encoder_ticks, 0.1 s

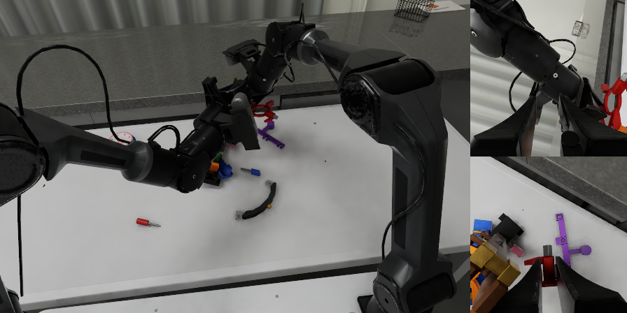R joints 16 115 -98 8 51 -19, 477 -114 136, 36 21 -91, 55 -84 3, 11. L joints -55 106 -55 -17 -55 84, 368 -84 236, 78 -62 11, -7 -27 -96, 24. Camera -172 -31 582, 72 -4 -70, -9 -99 -4
2234,3362,932,2143,2632,1830,11,1420,3259,1421,1858,1418,3008,24

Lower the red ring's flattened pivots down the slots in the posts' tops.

2231,3361,931,2134,2633,1833,0,1429,3243,1443,1853,1447,2992,26
